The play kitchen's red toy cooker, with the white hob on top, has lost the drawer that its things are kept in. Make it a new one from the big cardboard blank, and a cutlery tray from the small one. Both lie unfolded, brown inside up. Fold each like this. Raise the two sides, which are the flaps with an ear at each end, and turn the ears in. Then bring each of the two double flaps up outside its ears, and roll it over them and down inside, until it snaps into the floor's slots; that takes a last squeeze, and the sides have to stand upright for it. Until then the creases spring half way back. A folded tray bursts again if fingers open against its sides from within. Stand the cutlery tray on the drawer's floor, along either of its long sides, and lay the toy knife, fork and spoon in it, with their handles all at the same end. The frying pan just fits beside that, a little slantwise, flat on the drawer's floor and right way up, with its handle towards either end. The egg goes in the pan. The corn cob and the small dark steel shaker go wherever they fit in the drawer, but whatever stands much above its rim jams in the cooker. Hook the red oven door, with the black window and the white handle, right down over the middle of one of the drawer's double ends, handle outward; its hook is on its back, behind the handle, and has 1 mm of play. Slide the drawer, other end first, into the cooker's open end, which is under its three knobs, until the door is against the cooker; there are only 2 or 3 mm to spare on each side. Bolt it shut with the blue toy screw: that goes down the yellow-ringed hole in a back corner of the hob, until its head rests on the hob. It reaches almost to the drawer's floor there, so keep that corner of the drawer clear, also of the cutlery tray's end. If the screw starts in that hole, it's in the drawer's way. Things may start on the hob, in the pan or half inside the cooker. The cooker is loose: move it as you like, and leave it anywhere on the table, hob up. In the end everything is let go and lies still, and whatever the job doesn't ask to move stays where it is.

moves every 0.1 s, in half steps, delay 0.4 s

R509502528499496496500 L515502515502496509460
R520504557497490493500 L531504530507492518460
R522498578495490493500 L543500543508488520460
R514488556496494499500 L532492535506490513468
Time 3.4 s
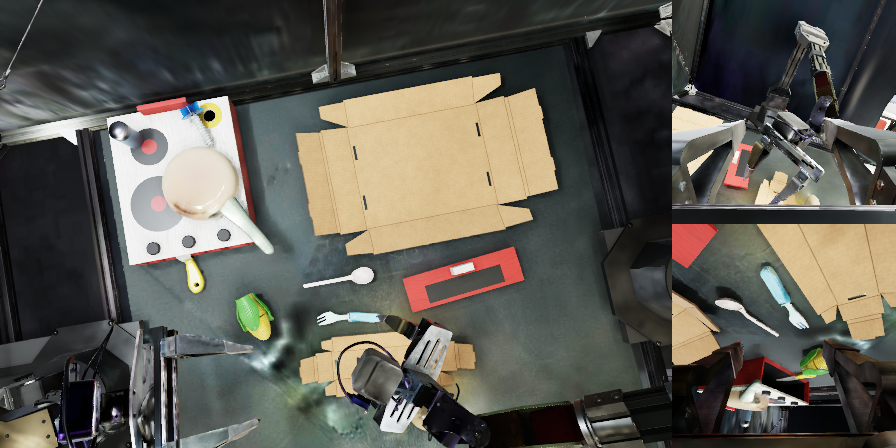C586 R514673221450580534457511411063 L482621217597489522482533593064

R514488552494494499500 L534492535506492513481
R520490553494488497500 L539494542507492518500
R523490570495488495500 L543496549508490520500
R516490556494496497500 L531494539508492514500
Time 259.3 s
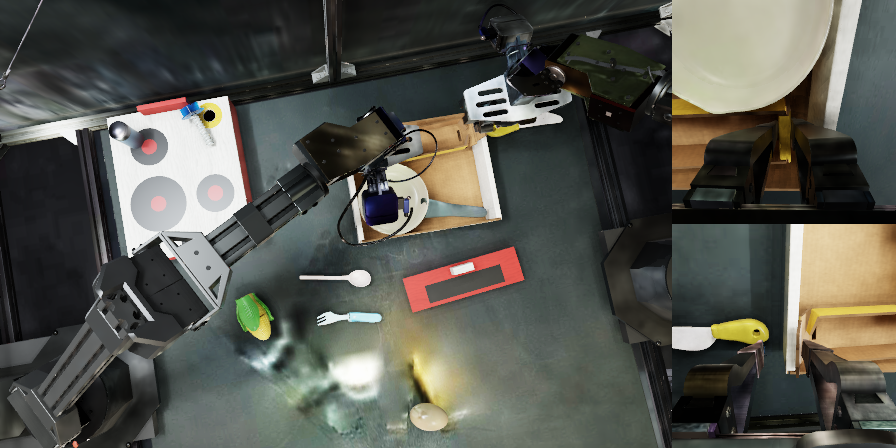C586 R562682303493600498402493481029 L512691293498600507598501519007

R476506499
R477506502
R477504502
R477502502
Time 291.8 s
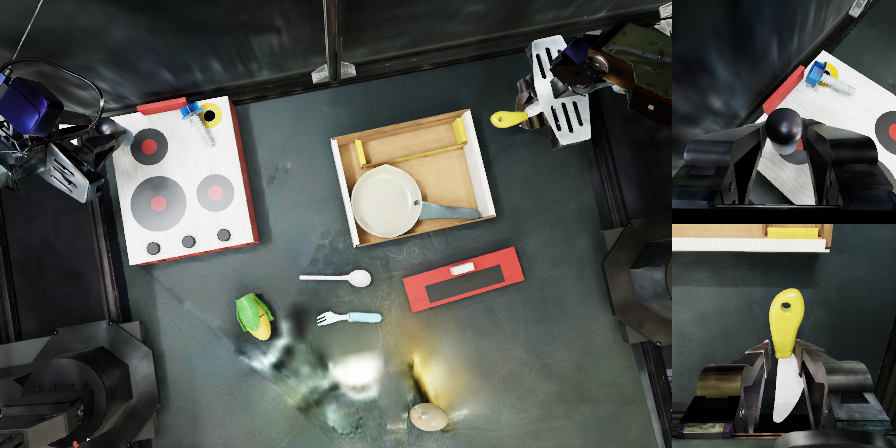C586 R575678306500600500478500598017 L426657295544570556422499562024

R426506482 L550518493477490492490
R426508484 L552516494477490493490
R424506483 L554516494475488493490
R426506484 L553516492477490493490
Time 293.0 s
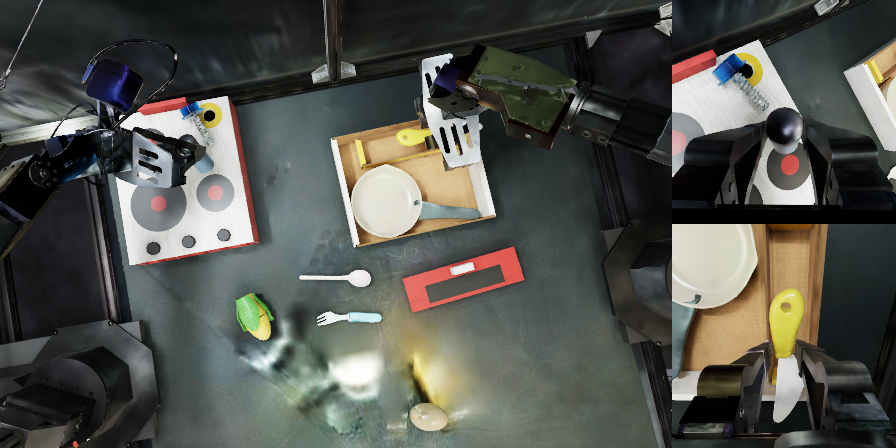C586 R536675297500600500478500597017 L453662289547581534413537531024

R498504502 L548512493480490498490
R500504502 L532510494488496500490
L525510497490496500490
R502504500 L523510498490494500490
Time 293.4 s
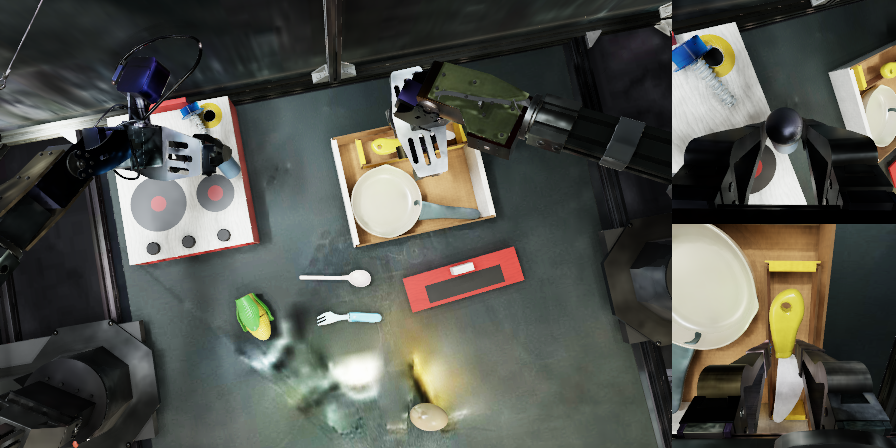C586 R528679295500600500477500597017 L462664288548584526412545516024

L525510497492496500490
L521508496491498502490
L521506496494498501490
L519508496494498501490
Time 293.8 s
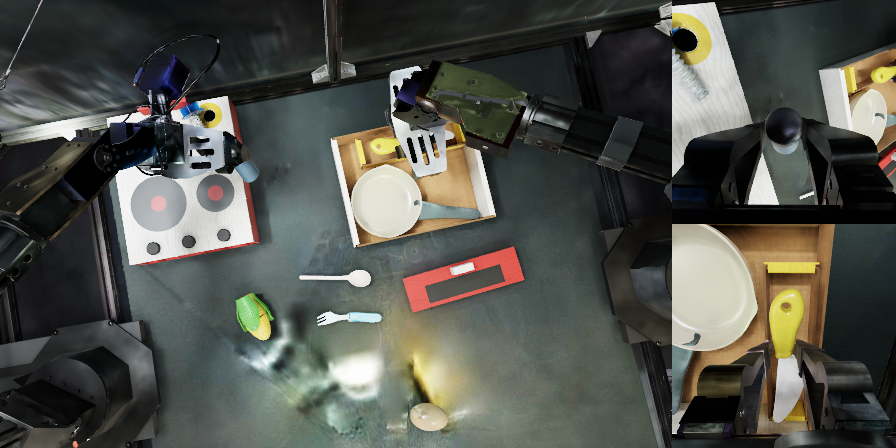C586 R528680295500600500477500597017 L468665287548585521412548506024

L519508496494498501490
L517508497494498501490
L511506498
L506504499
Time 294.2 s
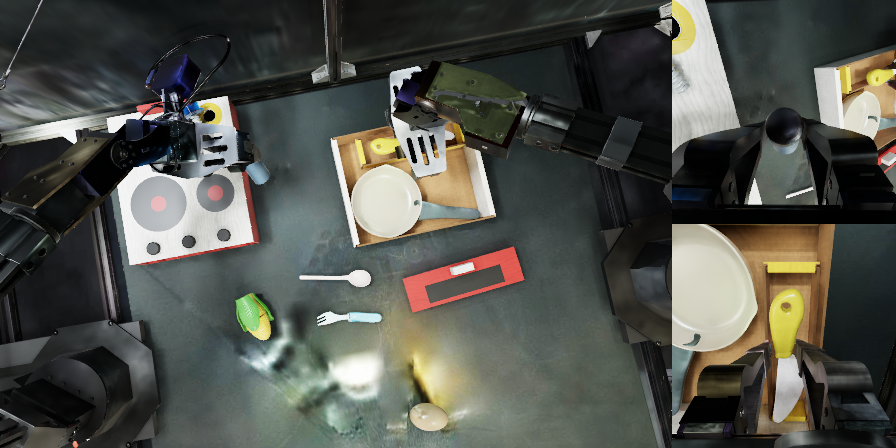C586 R528680295500600499478501597017 L472665287547586518412548500024

L502504498
L502506498
L502506498
L502506498
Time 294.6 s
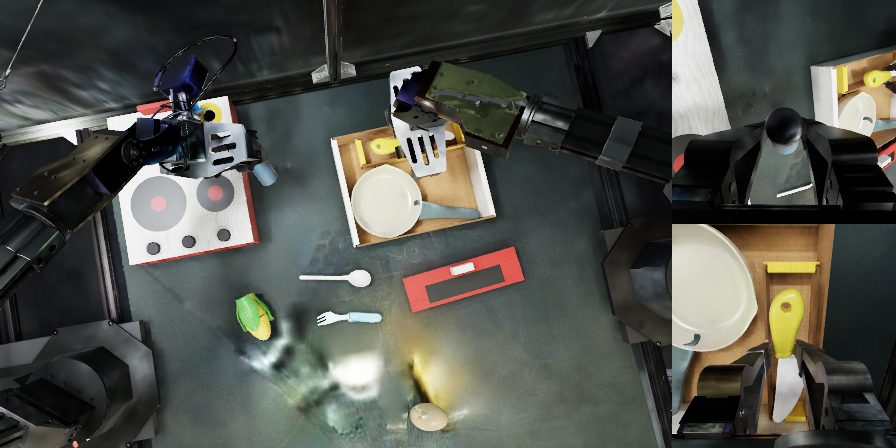C586 R528680295500600499478501597017 L474666286547586516413549496024

L502504498
hold
hold
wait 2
R500506502
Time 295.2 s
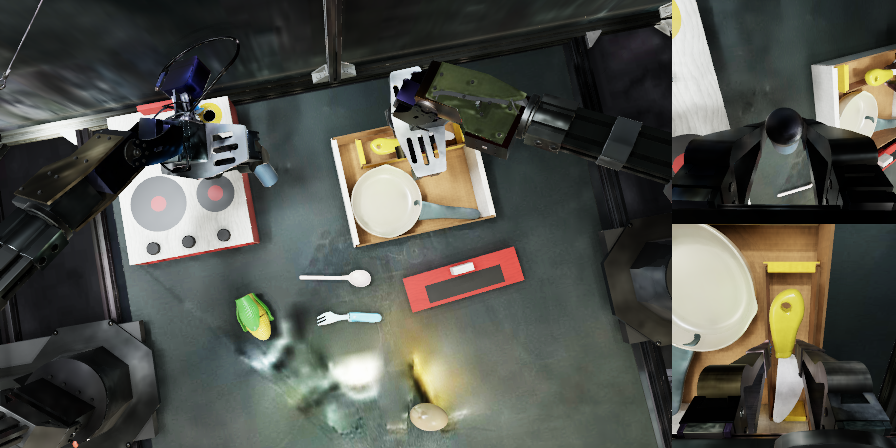C586 R528680295500600499478501597017 L474666286547587516412548497024

R500512502
R501518504500498500490
R503520505
R506522503
R508524502
R508524500
R507522497
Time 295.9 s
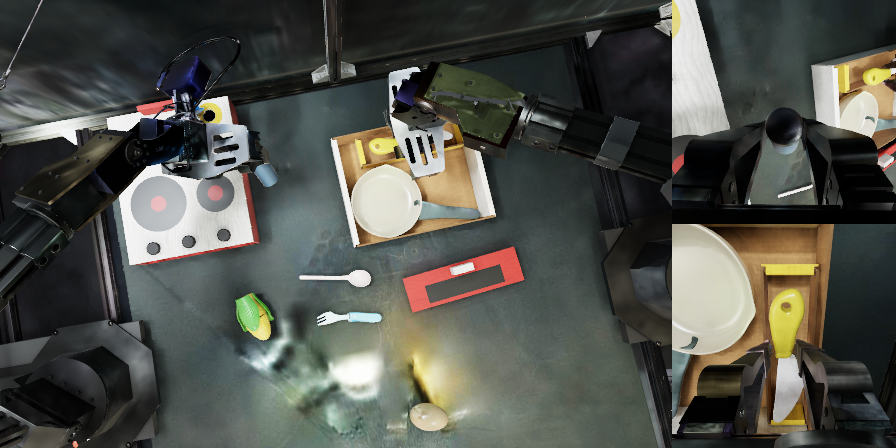C586 R527681296500600500478500597017 L474666286547587516412548497024

R509520498
R507514497
R509514498
R509512498
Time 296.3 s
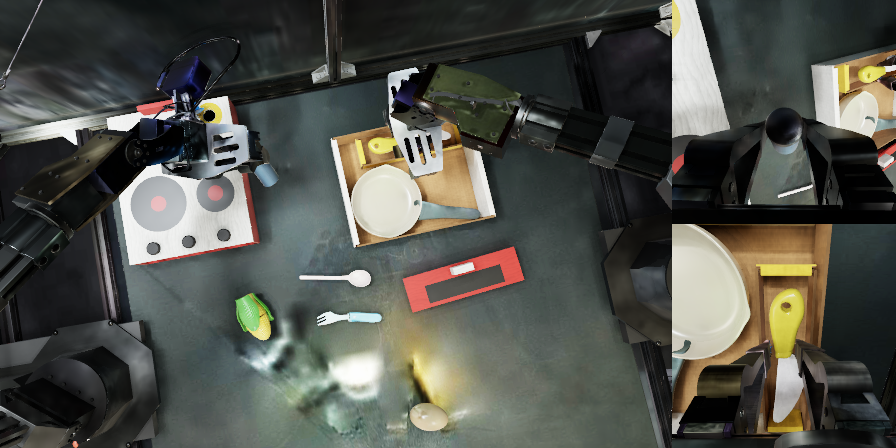C586 R527683296499600500478500597017 L474666286547587516412548497024

R507510497
R507510497
R507510497
R506508499
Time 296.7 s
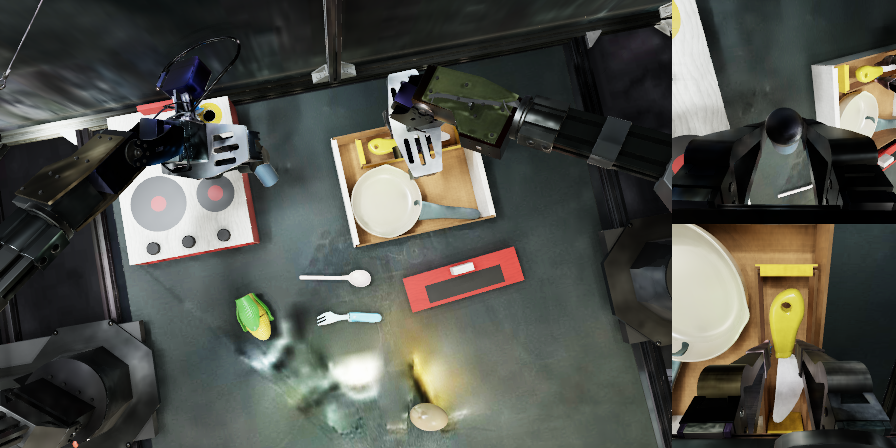C586 R527684296499600500478500597017 L474666286547587516412548497024

R504504501
hold
hold
hold
hold
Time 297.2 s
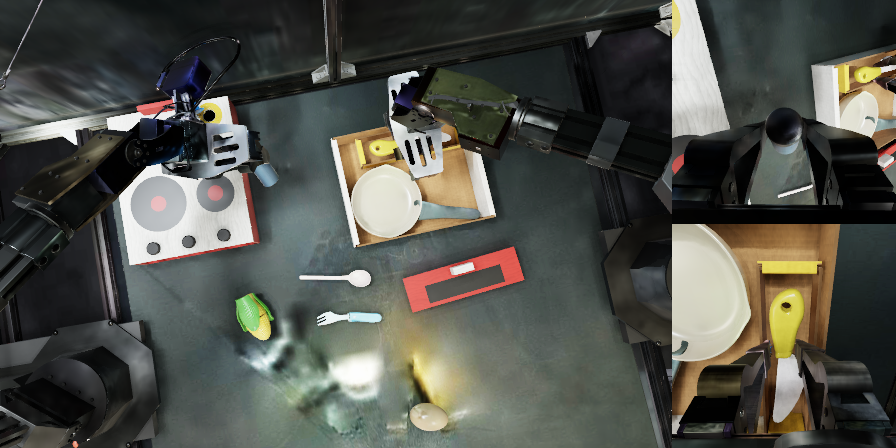C586 R528685296500600499477501597017 L474666286547587516412548497024

R500498498500498500514
R500498500500498500507
hold
hold
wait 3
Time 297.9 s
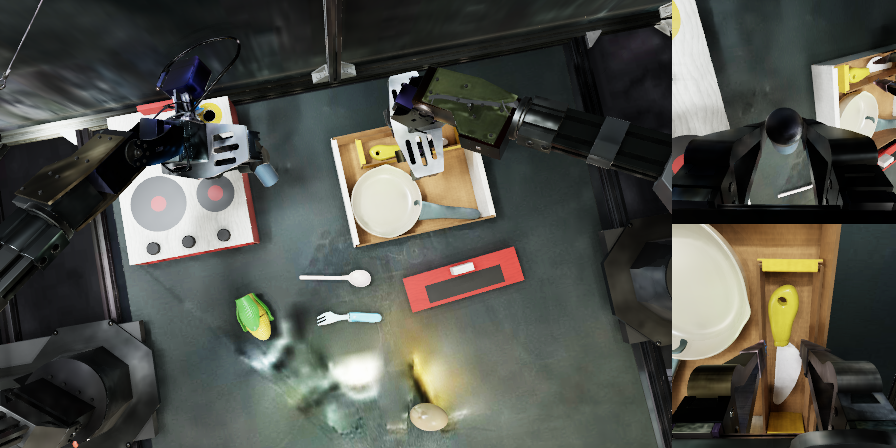C586 R528685296500600499476501597025 L474666286547587516412548497024

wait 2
R500486500
R498474500
R498448502
R495422503
R498418479 L521504496490494500490
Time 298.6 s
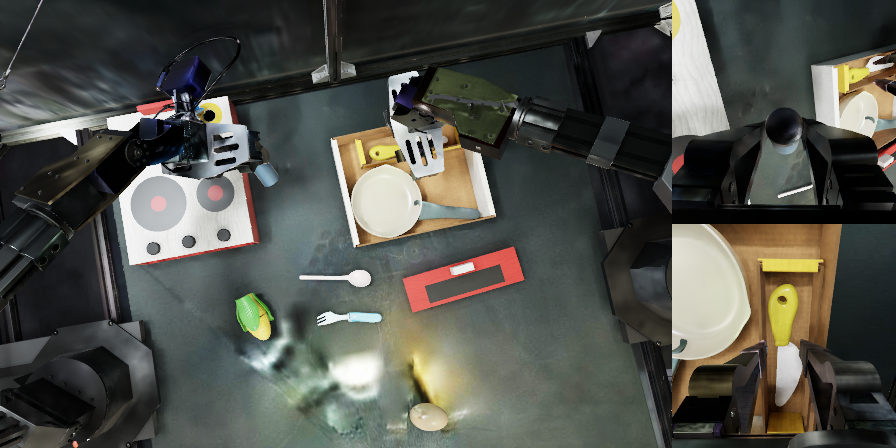C586 R528685296500600499476501597025 L474666286547587516412548497024

R505424454501496504500 L544508494480486498490
R506444448501494504500 L547510491478486500490
R509466431499484504536 L549512489476484499490
R513482421497474504536 L553510490474482499490
